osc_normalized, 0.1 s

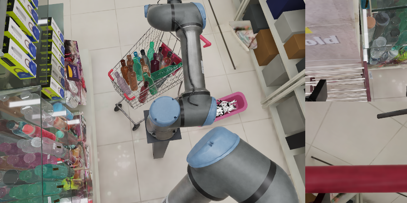R -269 -1098 -234, -30 -19 -93, 56 -83 -1, 87. L 371 303 436, 48 0 -88, -3 -100 -2, 88. Camera 78 -1 1015, -5 -35 -94, -99 13 0

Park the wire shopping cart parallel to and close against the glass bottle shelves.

[0.036, 0.010, -0.001, 0.001, -0.007, 0.010, -1.00, 0.000, 0.000, 0.000, 0.000, 0.000, 0.000, -1.00]
